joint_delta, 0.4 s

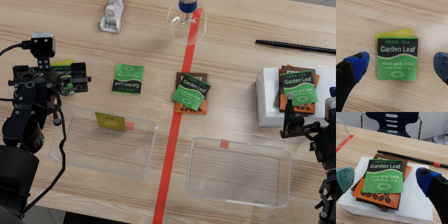R joints 7 26 7 56 9 35 13, 387 -257 140, 91 31 -28, 32 -95 0, 78. L joints -17 -21 9 58 -26 9 34, 376 276 52, 60 15 -79, 24 -97 0, 79. Camera 53 -32 911, 30 6 -95, 18 -98 0

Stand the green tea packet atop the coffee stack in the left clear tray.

R524493474426468486570501 L499501500499500500499498
